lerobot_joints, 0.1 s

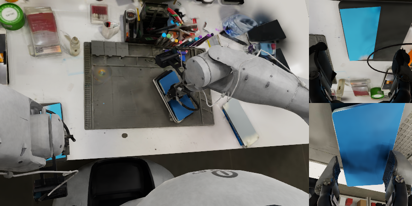R joints -14 -58 -9 -91 -6 38 67, 368 -121 56, -2 0 -100, 41 -91 -1, 68. L joints -44 -59 85 -135 106 -22 -7, 210 272 124, 0 0 -100, -9 100 0, 89. Camera 154 199 856, 22 -28 -93, -6 -96 28
{"right_j1.pos": -13.7, "right_j2.pos": -57.6, "right_j3.pos": -9.2, "right_j4.pos": -90.7, "right_j5.pos": -5.9, "right_j6.pos": 38.0, "right_j7.pos": 67.2, "right_grip.pos": 57, "left_j1.pos": -43.5, "left_j2.pos": -59.2, "left_j3.pos": 85.0, "left_j4.pos": -134.9, "left_j5.pos": 105.7, "left_j6.pos": -22.0, "left_j7.pos": -7.1, "left_grip.pos": 74}

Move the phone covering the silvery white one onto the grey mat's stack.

{"right_j1.pos": -13.7, "right_j2.pos": -58.0, "right_j3.pos": -9.5, "right_j4.pos": -90.1, "right_j5.pos": -6.2, "right_j6.pos": 37.5, "right_j7.pos": 66.9, "right_grip.pos": 76, "left_j1.pos": -43.5, "left_j2.pos": -59.2, "left_j3.pos": 85.0, "left_j4.pos": -134.9, "left_j5.pos": 105.7, "left_j6.pos": -22.0, "left_j7.pos": -7.1, "left_grip.pos": 75}
